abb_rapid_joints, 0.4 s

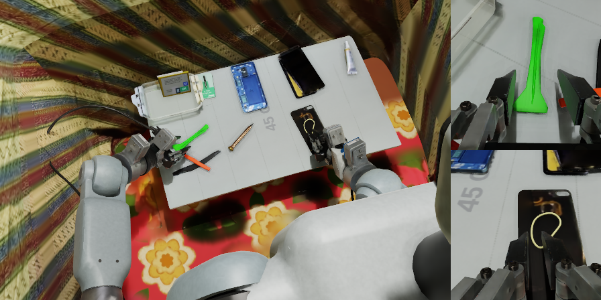R joints -92 71 5 112 16 -24 20, 355 -101 33, 75 15 -65, 19 -98 0, 14. L joints 72 -46 -24 -87 -7 11 53, 409 257 29, 38 -60 -71, -84 -54 1, 40. Camera 50 213 1056, 29 -6 -96, -23 -97 -1
T_ROB_R: MoveAbsJ [-91.9,71.4,4.9,112.0,16.2,-24.3,20.4], vmax, fine, tool0;
T_ROB_R: g_MoveTo 14.0;
T_ROB_L: MoveAbsJ [71.8,-45.6,-23.7,-87.4,-7.4,11.3,53.4], vmax, fine, tool0;
T_ROB_L: g_MoveTo 40.5;

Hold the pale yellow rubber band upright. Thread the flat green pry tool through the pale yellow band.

T_ROB_R: MoveAbsJ [-88.9,70.6,3.0,109.0,18.3,-23.1,21.6], vmax, fine, tool0;
T_ROB_R: g_MoveTo 13.4;
T_ROB_L: MoveAbsJ [70.6,-46.7,-22.4,-85.7,-6.5,10.6,52.9], vmax, fine, tool0;
T_ROB_L: g_MoveTo 40.0;
